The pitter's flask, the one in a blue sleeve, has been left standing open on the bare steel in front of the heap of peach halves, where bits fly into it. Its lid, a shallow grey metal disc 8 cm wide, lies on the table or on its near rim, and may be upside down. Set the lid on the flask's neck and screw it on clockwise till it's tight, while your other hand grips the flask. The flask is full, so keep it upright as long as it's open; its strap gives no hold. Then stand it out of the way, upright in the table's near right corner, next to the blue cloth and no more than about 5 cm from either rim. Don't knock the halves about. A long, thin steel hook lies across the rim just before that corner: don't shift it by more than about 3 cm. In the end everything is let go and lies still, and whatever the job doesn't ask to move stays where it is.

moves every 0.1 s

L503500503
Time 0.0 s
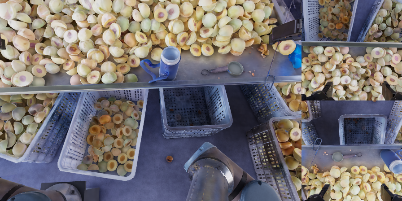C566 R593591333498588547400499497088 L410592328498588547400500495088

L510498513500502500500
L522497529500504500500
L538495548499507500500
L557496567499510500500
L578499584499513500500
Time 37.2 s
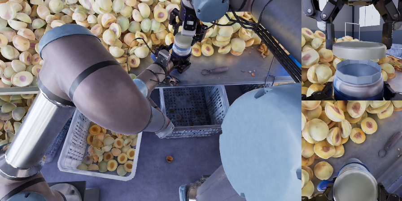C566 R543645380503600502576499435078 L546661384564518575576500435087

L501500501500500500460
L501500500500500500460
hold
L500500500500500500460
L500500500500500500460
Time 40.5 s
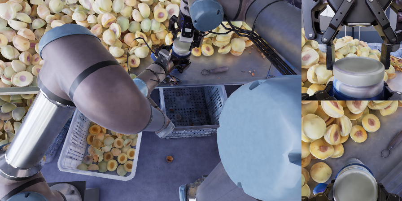C566 R543652381504600502576499435078 L546661384564518575576500435083

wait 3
R500501500
hold
R500502500
R500502500
R500502500
hold
R500501500
R500500500
R500500499501522501490
R500500499501544501490
R500500499502564502490
R500500500500500500490
R500500500500500500490
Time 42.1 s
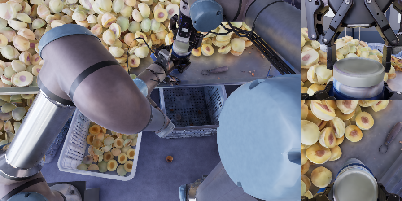C566 R543653381503600502567499426078 L546661384564518575576500435083

hold
hold
hold
hold
hold
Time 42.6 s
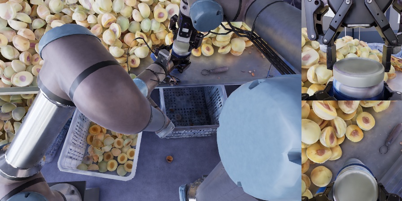C566 R543653381503600502568499427078 L546661384564518575576500435083

hold
R500499500501520500490
R500499500501539501490
R500499500502558501490
R500500500502570502490
R500499500503576502490
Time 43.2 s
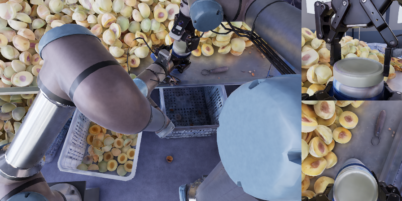C566 R543653381504600502533501406078 L546661384564518575576500435083

R500499500503579502490
R500499500502561502490
R500499500501542501490
R500499500501524501490
R500499500500512500490
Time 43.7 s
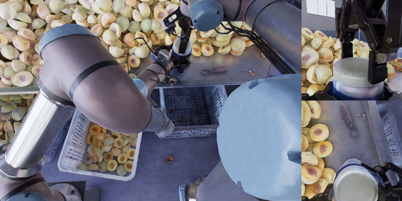C566 R543653381503600502477503403078 L546661384564518575576500435083

R500499500500506500490
hold
hold
hold
hold
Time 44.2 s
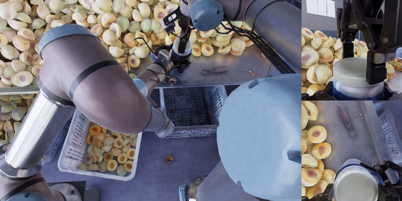C566 R543653381503600502473503404078 L546661384564518575576500435083

R500499500501517501490
R500499500501534501490
R500500500501533501490
R500500500501526501490
R500500500501516501490
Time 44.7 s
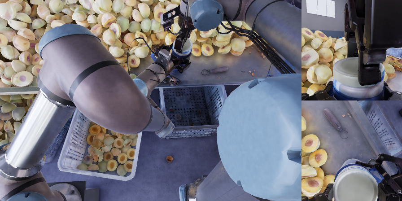C566 R543653381503600502452503412078 L546661384564518575576500435083

R500500500501508500490
R500500500500504500490
hold
hold
hold
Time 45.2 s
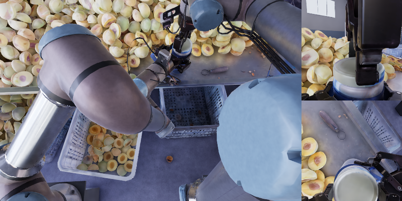C566 R543653381503600502446504416078 L546661384564518575576500435083

hold
R500499500501516500490
R500499500501533501490
R500499500501532501490
R500500500501526501490
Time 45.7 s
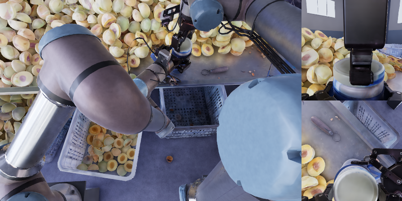C566 R543653381504600502431504428078 L546661384564518575576500435083

R499500500501516501490
R500500500501508500490
R500500500500504500490
hold
hold
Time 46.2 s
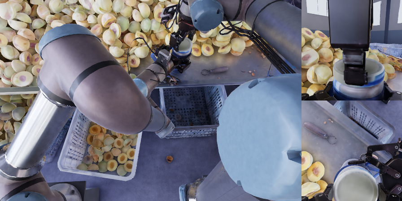C566 R543653381503600502424504436078 L546661384564517575576500435083

hold
hold
R500500500501516501490
R500500500501533501490
R500499500501532501490
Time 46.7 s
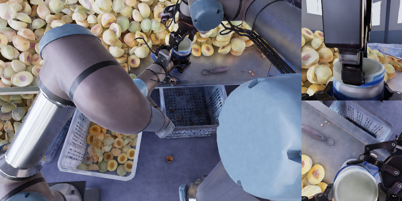C566 R543653381504600502417504444078 L546661384564518575576500435083

R500500500501526501490
R500500500501516501490
R500500500501508500490
R500500500500504500490
hold
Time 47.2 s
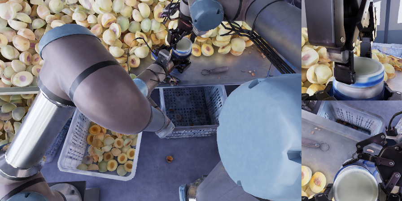C566 R543653381503600502408504460078 L546661384564518575576500435083

hold
hold
hold
L500500500500500500514
L500500500500500500505
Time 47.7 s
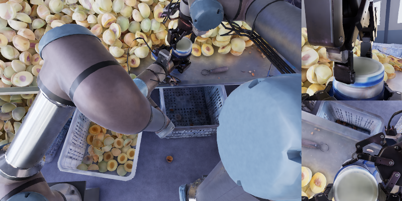C566 R543653381504600502408504461078 L546661384564518575576500435083

L500500500500500500505
L500500500500500500505
L496499496500500500505
L493498491
L489497486
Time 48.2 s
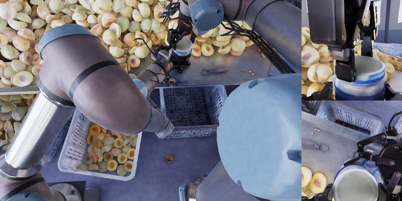C566 R543653381504600502408504461078 L545661383563518575576500435087

L487494483
L486494481
L489495484
R500494501 L491491487
R500488501 L492487490500502499500
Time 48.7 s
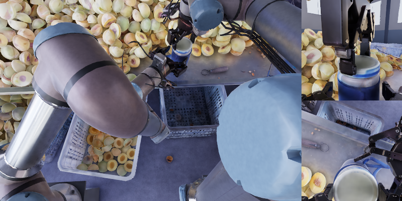C566 R543653380504600502408504460078 L541660379563518575576500435087

R500482500 L493484491500503499500
R500477501 L493482492500504499500
R500473501 L492481493500504500500
R500472501 L492480493500504500500
R500472501 L492480493500504500500
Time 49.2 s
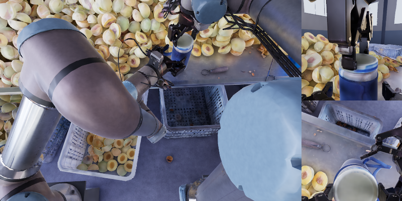C566 R543647381504600501408504460078 L539655377566518573574500433087

R500472500 L492480493500504500500
R500472500 L492480493500505500500
R500472500 L492480493500505500500
R500472500 L492480493500505500500
R500472500 L492480493500504500500
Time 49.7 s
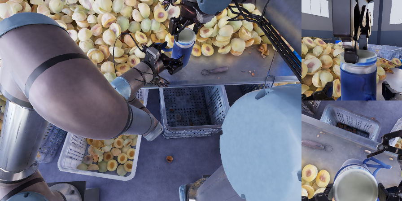C566 R543639381504600501408504460078 L537649375569518570571500430087

R500472501 L492480493501504500500
R500472501 L492480493501504500500
R500472501 L492480493501504500500
R500472500 L492480492500505500500
R500477500 L494484494500504500500
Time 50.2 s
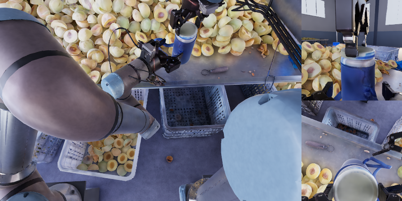C566 R543632381504600501408504460078 L534644373572518567568500427087

R500483500 L496489496
R500489500 L498493497
R500493500 L499496498
R500495500 L499497499
R500497500 L500498499
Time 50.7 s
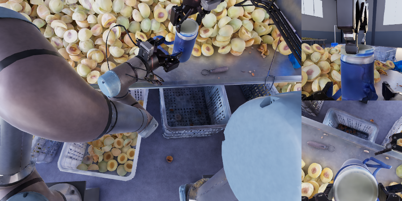C566 R543629381504600502408504460078 L533642372573518566567500425087

R500498500
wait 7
R501501500
R502501501500498500490
R506501503500497500490
R510500505500495500490
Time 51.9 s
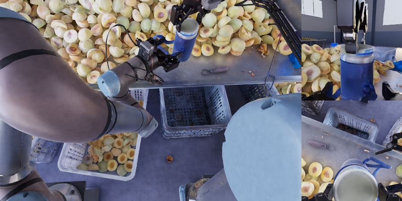C566 R544628381504600502409504460078 L533641372574518565566500425087

R515500507500493500490
R519500509499490500490
R524500512499488501490
R528499514499486501490
R533499514499484501490
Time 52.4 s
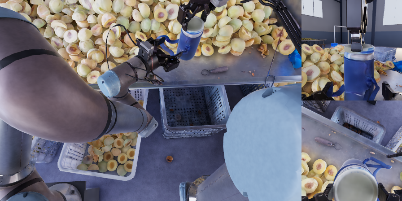C566 R550629383503600502413504450078 L533641372574518565566500425087

R537499515499482501490
R541499516499480500490
R545499517499478500490
R549499517499476500490
R553499517499475501490
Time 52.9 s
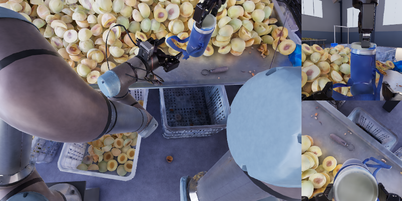C566 R562628388502600502426503433078 L533641372574518565566500425087

R556499516499474501490
R559499516499473501490
R562499515499472501490
R565499514499470501490
R567499512499469501490
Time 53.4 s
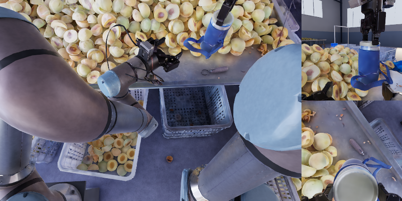C566 R580628392501600501448501414078 L533641372574518565566500425087

R569499511499469501490
R571499509499468501490
R573499507500468501490
R574500505500468501490
R576500503500467501490
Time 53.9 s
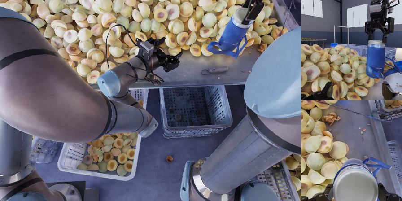C566 R601628395500600501479501402078 L533641372574518565566500425087

R576500501500467501490
R577500498500467501490
R576500496500467501490
R576500494500468501490
R575500492500468501490
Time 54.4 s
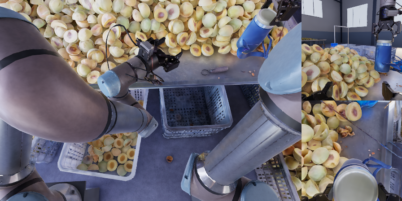C566 R621628394499600500510501401078 L533641372574518565566500425087

R574500490501469501490
R572500488501469501490
R571500486501470501490
R569500485501471501490
R566500484501472501490
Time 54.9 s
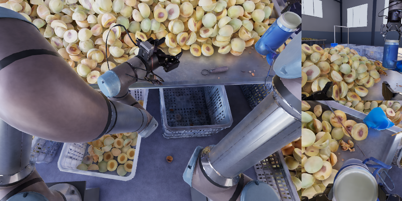C566 R645628390498600501544502410078 L533641372574518565566500425087

R563500483501473501490
R560501482501474501490
R557501482501476501490
R553501482501477501490
R549500482501479501490
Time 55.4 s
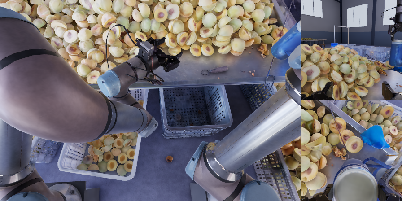C566 R663628384497600501566503425078 L533641372574518565566500425087

R545500483501481500490
R540500484501483500490
R536500485501484500490
R531500487501486500490
R526500489501489500490
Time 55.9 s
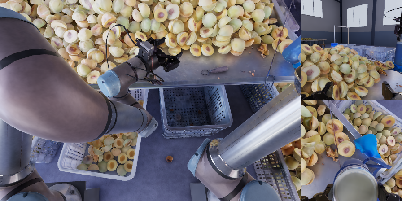C566 R674628379496600501579504439078 L533641372574518565566500425087

R520500491500491500490
R514500493500494500490
R509500496500496501490
R506500497
R504500498
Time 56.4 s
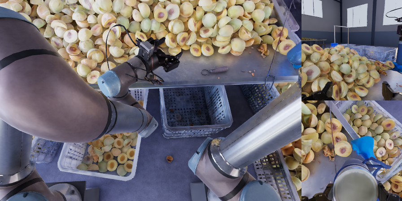C566 R678629378496600501583504444078 L533641372574518565566500425087

R502500499
hold
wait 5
R500514501
R499545501
R497574499
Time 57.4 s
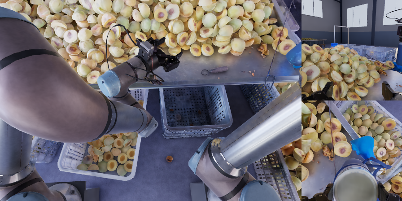C566 R679630377495600501583505444078 L533641372574518565566500425087

R495582497
R495566497
R495544497
R496525498
R497512499
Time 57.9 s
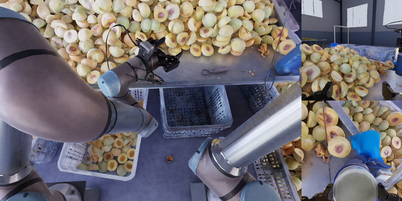C566 R678649377495600501583505444078 L533641372574518565566500425087

R498506500
R499503500
R499502500
hold
hold
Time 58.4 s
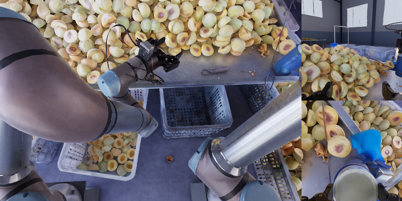C566 R677651377495600501583505444078 L533641372574518565566500425087

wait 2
R500501500
R500504500
R500506500
R500508500
R500506500
R500505500
R500503500500500500514
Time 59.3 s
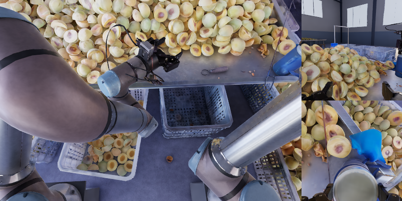C566 R677652377496600502583504444078 L533641372574518565566500425087

R500503500500500500510
R500503499500500500510
R500503499500500500510
R499503499499500500510
hold
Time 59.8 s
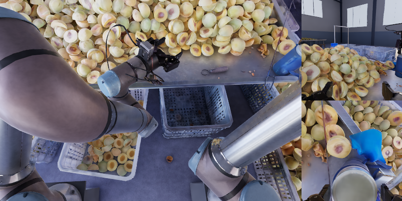C566 R677653377496600502583504444088 L533641372574518565566500425087

R500495500
R500489500
R500482500
R500478500
R500475500
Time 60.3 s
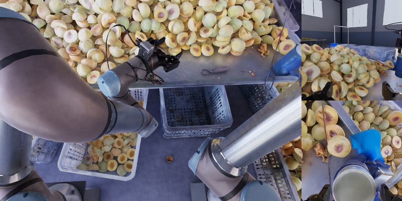C566 R677650377496600501583504444088 L533641372574518565566500425087

R500474500
R500474500
R500473500
R500473500
R500473500
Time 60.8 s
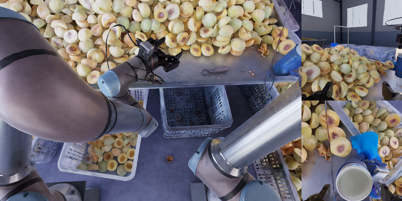C566 R677643377496600501583504444088 L533641372574518565566500425087

R500472500
R500473500
R500479500
R500485500
R500491500
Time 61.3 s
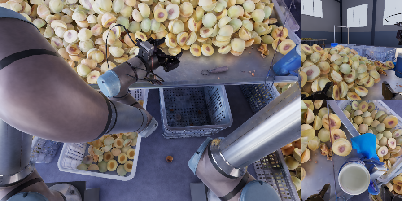C566 R677637377496600501583504444088 L533641372574518565566500425087

R500494500
R500496500
hold
hold
hold
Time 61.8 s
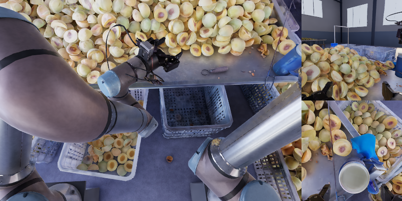C566 R677635377496600501583504444088 L533641372574518565566500425087

hold
hold
hold
hold
hold
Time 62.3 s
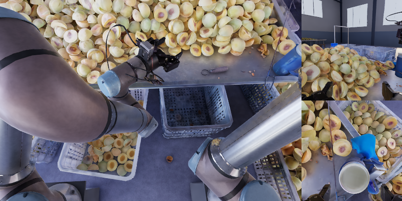C566 R677635377496600501583504444088 L533641372574518565566500425087

hold
hold
hold
hold
hold
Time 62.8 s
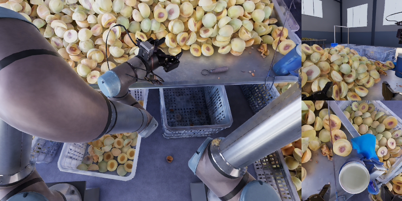C566 R677635377496600501583504444088 L533641372574518565566500425087

done
